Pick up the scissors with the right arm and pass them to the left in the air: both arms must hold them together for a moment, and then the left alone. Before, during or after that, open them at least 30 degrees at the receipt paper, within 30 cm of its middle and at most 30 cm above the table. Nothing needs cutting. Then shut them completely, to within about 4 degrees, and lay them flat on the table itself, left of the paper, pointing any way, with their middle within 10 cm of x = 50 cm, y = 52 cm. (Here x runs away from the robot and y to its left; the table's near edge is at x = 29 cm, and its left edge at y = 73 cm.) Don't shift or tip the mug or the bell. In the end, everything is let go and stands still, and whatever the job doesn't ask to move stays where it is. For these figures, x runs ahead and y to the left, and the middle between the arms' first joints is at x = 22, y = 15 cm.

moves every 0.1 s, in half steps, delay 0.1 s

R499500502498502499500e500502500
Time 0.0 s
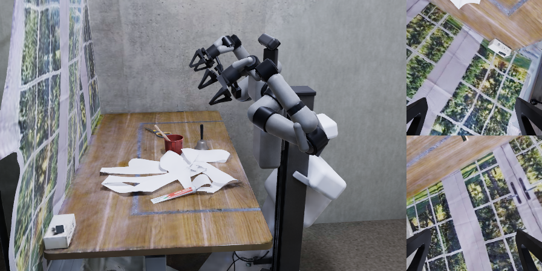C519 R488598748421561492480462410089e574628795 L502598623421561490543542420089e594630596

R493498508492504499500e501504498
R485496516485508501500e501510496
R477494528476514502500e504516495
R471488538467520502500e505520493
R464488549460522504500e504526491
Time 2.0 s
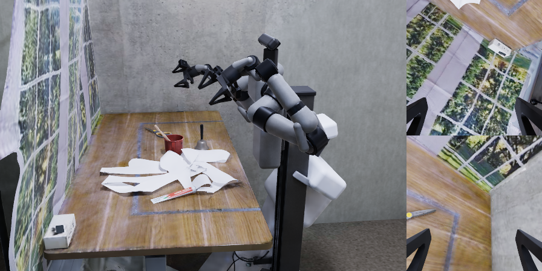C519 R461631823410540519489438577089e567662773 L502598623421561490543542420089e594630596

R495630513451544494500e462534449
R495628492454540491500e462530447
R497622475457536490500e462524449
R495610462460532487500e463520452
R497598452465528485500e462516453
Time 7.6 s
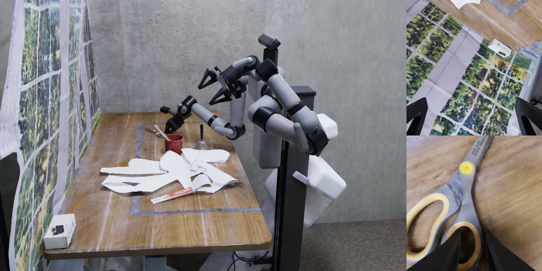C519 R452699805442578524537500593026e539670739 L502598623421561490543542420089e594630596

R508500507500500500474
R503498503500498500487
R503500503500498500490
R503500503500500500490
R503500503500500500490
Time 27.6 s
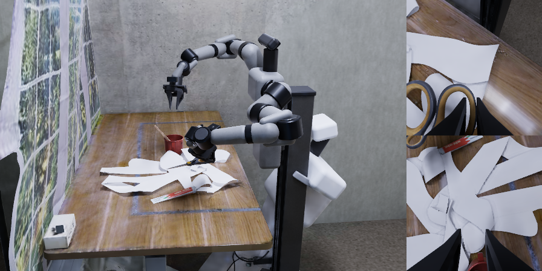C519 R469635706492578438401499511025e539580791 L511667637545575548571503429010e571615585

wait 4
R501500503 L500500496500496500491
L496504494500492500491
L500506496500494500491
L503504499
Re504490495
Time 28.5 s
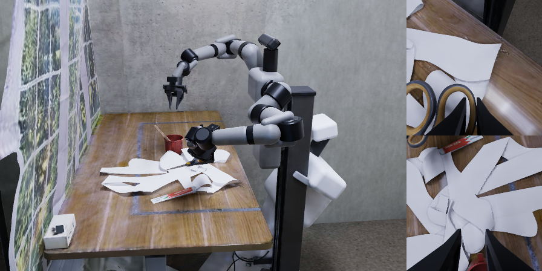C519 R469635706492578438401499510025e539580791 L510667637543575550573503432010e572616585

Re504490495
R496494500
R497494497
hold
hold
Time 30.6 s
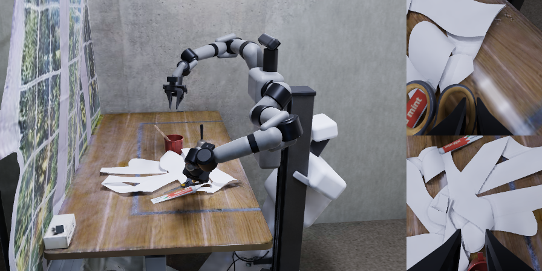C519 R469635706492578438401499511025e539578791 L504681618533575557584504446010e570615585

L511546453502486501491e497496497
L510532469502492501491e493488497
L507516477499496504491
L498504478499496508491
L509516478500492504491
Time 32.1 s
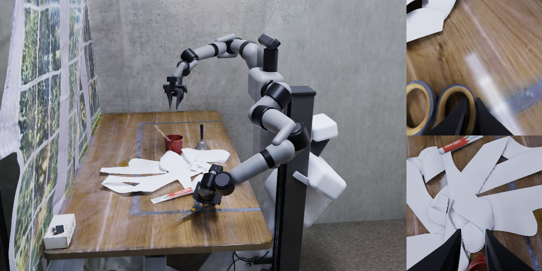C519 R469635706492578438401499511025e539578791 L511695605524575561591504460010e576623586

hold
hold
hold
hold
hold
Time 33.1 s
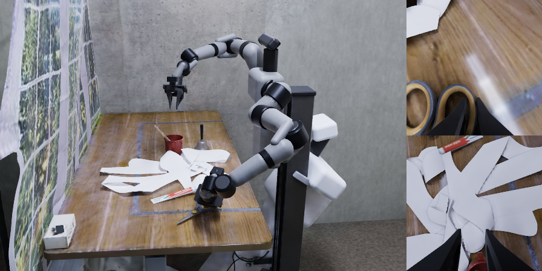C519 R469635706492578438401499511025e539578791 L512698605524575562592504460010e574621585

L491500496
L493500497
L500504500
L504508501
L502508501e483488500
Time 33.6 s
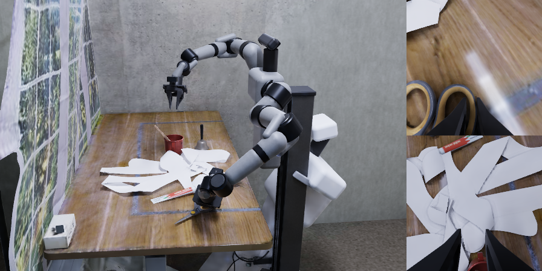C519 R469635706492578438401499511025e539578791 L511699605524576561591504459010e569615584

L500506500
L500506500
L504508501
L500500500500500500491
L500500500
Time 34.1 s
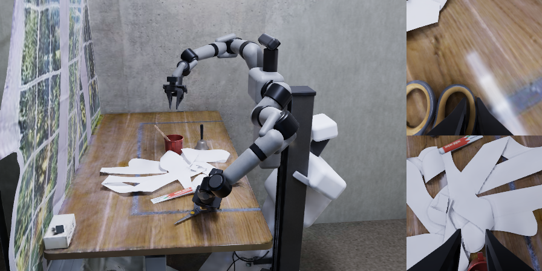C519 R469635706492578438401499511025e539578791 L511699604524576561591505458010e566613584

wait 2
L495500502
L492500503
L495502502500500500515
L499502502500500500515e489492500
L501502503500500500513
hold
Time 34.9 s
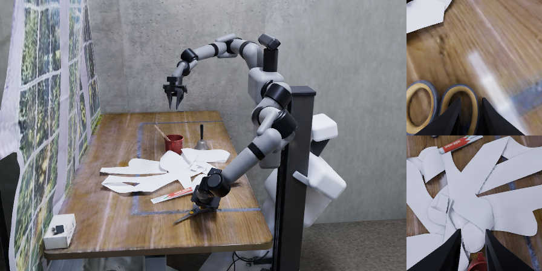C519 R469635706492578438401499511025e539578791 L509699605522576561591506459022e565612585

hold
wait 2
L500488496
L498476493
L483456489
L468442483
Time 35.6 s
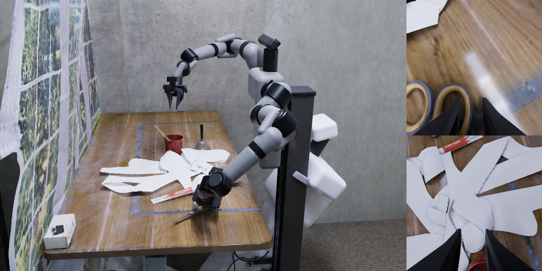C519 R469635706492578438401499511025e539578791 L511697604525576560590504457022e564611584

L441430469
L424428458
L454462474
L500504496500500494500e476488506
L515516506502500494500e493498502
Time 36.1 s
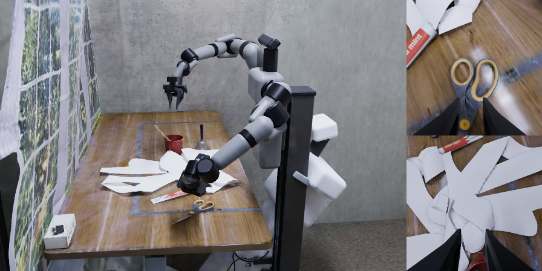C519 R469635706492578438401499511025e539578791 L498682597522577560591506458022e558605585

L505506504
L494496504
L494494504
L497496503
L497496503
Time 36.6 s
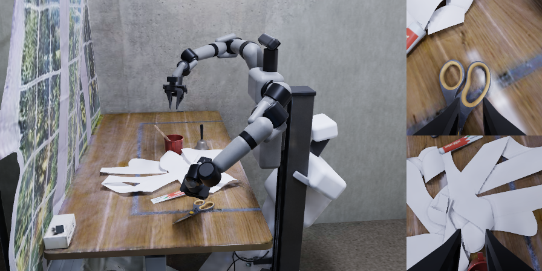C519 R469635706492578438401499511025e539578791 L500684597524576560591504458022e557606586

hold
hold
hold
hold
hold
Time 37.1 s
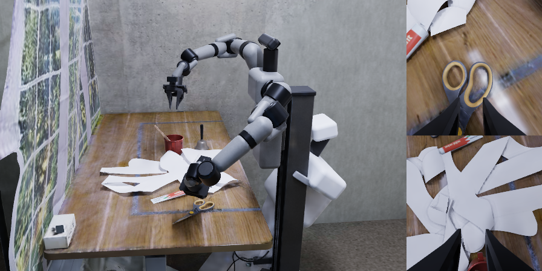C519 R469635706492578438401499511025e539578791 L500684597524576560591505458022e557605586

hold
hold
hold
hold
hold
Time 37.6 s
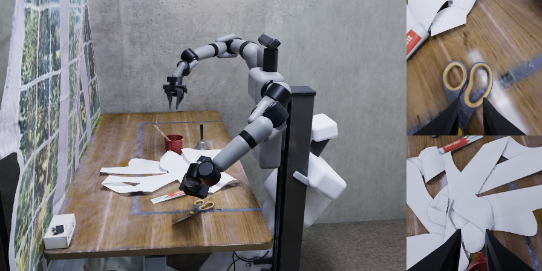C519 R469635706492578438401499511025e539578791 L500684597524576560591505458022e557605586

hold
hold
hold
hold
hold
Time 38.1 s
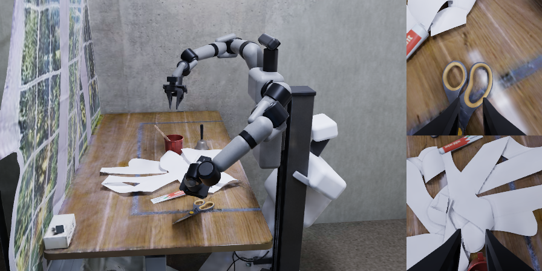C519 R469635706492578438401499511025e539578791 L500684597524576560591505458022e557605586

done
